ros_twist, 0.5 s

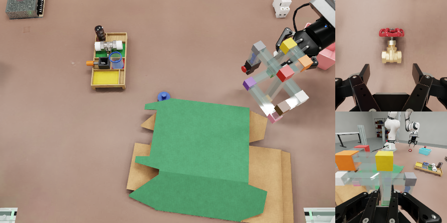R 431 -308 201, -41 80 -44, 89 46 1, 24. L 300 694 68, 3 -42 -91, -100 -6 0, 72. Camera 20 -6 834, 40 -1 -92, -1 -100 1

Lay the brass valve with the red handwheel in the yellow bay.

right_twist: {linear: {x: 0.000, y: 0.000, z: 0.000}, angular: {x: 0.00, y: 0.00, z: 0.00}}
right_gripper: {position: 0.000}
left_twist: {linear: {x: 0.000, y: -0.015, z: -0.033}, angular: {x: 0.00, y: 0.00, z: 0.00}}
left_gripper: {position: 0.072}
